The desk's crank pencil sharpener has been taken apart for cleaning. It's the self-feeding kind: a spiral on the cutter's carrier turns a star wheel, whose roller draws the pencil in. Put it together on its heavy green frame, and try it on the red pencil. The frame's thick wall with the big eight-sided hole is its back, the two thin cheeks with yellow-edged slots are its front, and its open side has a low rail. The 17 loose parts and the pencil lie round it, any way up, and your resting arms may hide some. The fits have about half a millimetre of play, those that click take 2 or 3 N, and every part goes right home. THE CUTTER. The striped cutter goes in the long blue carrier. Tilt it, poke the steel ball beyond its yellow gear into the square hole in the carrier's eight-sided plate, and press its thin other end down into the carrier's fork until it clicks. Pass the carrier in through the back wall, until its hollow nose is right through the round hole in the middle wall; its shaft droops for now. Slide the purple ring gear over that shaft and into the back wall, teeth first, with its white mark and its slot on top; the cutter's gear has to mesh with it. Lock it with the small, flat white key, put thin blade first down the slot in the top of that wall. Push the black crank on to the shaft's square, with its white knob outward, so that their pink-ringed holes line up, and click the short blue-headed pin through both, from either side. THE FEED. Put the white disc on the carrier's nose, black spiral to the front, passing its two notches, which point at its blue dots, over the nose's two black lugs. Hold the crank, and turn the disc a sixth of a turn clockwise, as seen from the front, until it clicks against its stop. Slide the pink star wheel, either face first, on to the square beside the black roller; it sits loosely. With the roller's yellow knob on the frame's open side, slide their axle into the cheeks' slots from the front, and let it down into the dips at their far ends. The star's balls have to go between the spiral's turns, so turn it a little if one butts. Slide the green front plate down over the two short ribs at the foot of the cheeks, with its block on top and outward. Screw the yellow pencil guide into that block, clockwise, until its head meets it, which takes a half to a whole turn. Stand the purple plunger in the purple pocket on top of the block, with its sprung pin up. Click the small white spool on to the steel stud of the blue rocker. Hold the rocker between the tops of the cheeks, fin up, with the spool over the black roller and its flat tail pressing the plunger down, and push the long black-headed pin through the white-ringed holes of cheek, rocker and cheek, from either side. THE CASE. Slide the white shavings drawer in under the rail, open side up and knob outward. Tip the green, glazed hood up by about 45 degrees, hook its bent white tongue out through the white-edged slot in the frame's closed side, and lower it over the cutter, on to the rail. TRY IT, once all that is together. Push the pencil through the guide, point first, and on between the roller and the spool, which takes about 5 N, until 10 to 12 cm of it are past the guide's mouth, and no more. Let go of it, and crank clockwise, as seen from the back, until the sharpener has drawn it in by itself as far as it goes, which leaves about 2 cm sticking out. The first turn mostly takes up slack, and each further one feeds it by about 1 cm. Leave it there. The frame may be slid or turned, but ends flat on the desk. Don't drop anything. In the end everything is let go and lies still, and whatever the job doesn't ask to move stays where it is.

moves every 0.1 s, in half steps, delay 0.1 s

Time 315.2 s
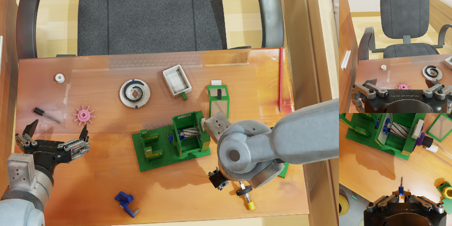C572 R532762298498600500585502553011e602627300 L446742327510560579599498489103e438686178

R501492554504520500490
R498494542504516500490
R494496534502512500490
R494496528502510500491
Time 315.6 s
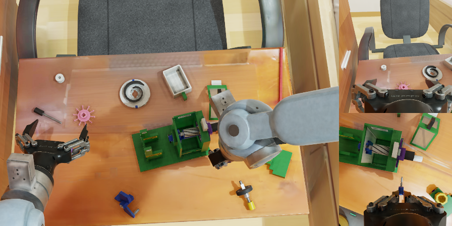C572 R532761307498600502591501541011e603626300 L446742327510560579599498489103e438686178

R495496526502508500491
R495496522500506500491
R495498522502506500491
R497498520502506500491
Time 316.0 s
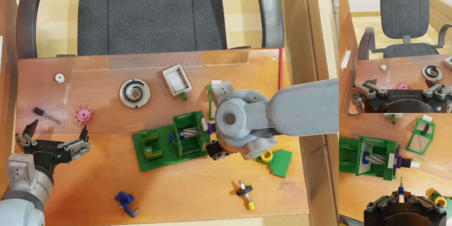C572 R531760311498600502593501536011e602626300 L446742327510560579599498489103e438686178

R497498518500508502491
R497498512
R498500508
R500500502
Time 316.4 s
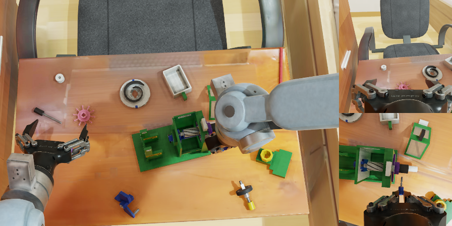C572 R530760313497600503595502533011e602626300 L446742327510560579599498489103e438686178

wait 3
R500500502
R498500506
R500498506
R498498506
R498498506
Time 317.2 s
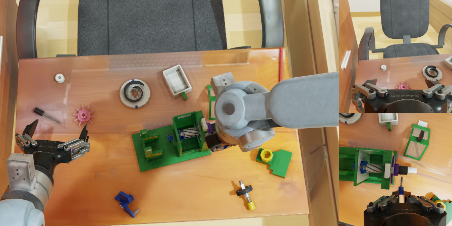C572 R530760314497600503595502532010e602626300 L446742327510560579599498489103e438686178

R498498506
R498498506
R496500506
R496500508
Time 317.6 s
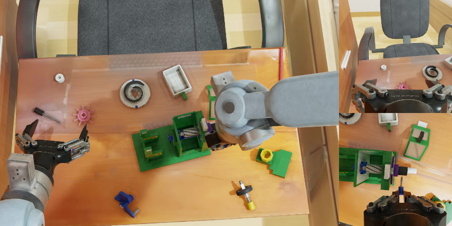C572 R530760315497600502595502532010e602626300 L446742327510560579599498489103e438686178

R498498506
R498498506
R498498506e490490507
R498498508e489490509
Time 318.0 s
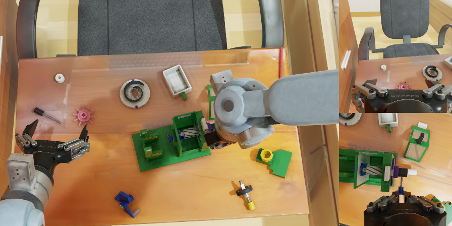C572 R530760315497600502595502532010e601626301 L446742327510560579599498489103e438686178

R500500508
R500500506
hold
hold
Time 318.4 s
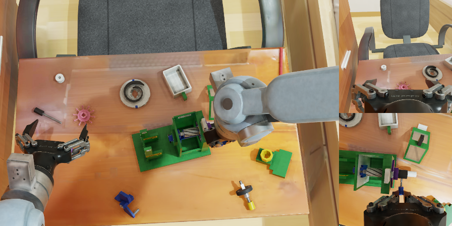C572 R530760316497600503595502532010e600625302 L446742327510560579599498489103e438686178

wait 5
R500500498
R500500498498502502491
hold
hold
hold
R500500502
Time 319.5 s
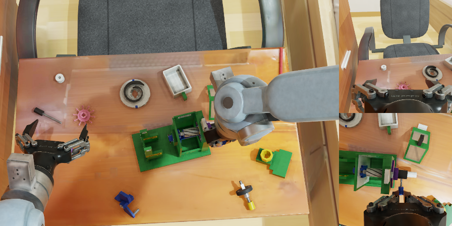C572 R530760316496600502595503532010e600624302 L446742327510560579599498489103e438686178

R498500502
R498500504
R498500504
R498502506e490492507
R498502506e487492509
R498500508
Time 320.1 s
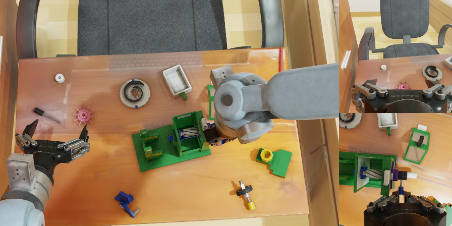C572 R530760317496600502595503531010e600624302 L446742327510560579599498489103e438686178

R498500506
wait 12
R498498502
R498498500
hold
R500498498
R498498500
hold
R498498502
hold
R498498504
R498498506
R498500506
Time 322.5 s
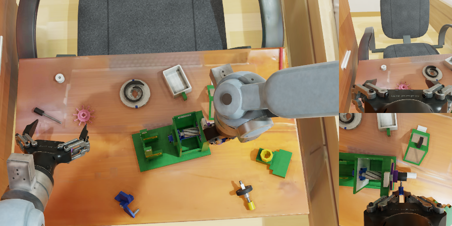C572 R530760318496600502595503531010e599623303 L446742327510560579599498489103e438686178

R498500502
hold
hold
hold
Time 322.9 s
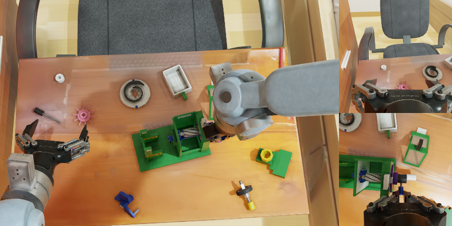C572 R529760319496600502595503531010e598623303 L446742327510560579599498489103e438686178

hold
R498500500
R498500502
R498500504
R498498506
R498498506
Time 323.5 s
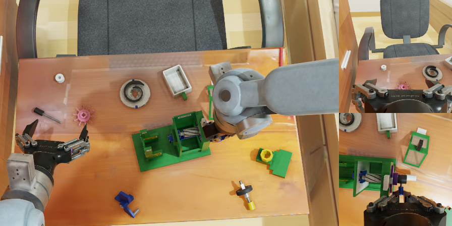C572 R529760319496600502595503531010e598623303 L446742327510560579599498489103e438686178

R498498508
R498498508502498500491
R497498510
R497498510e490490507
